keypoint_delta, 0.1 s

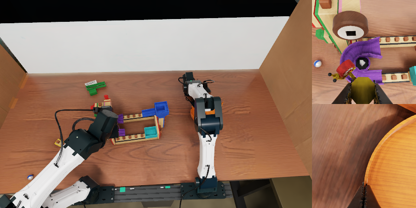R 244 917 644, 41 87 27, 49 4 -87, 3. L -200 726 384, -2 71 70, 100 -3 6, 23. Camera 964, 0 83 56, 100 0 0

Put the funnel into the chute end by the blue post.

R500507496503503490498502498 L500530525474504494519501498
